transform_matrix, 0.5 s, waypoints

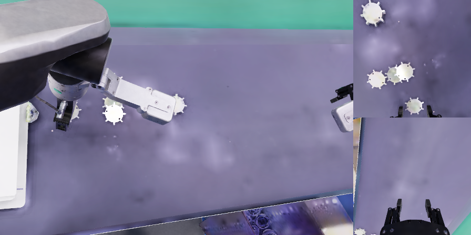R 285 -369 99, 0 0 -100, 95 30 0, 50. L 354 165 27, 0 0 -100, -93 37 -1, 50. Camera 166 185 697, 21 -30 -93, -15 -95 28
right matrix: -0.299 0.954 -0.004 0.285 0.954 0.299 0.001 -0.369 0.002 -0.004 -1.000 0.099; gripper: 0.050
left matrix: -0.367 -0.930 0.005 0.354 -0.930 0.367 -0.003 0.165 0.001 -0.005 -1.000 0.027; gripper: 0.050

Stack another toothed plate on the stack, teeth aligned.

right matrix: -0.298 0.954 -0.003 0.285 0.954 0.298 0.001 -0.369 0.002 -0.002 -1.000 0.100; gripper: 0.049
left matrix: -0.366 -0.930 0.004 0.355 -0.930 0.366 -0.003 0.166 0.002 -0.005 -1.000 0.011; gripper: 0.049
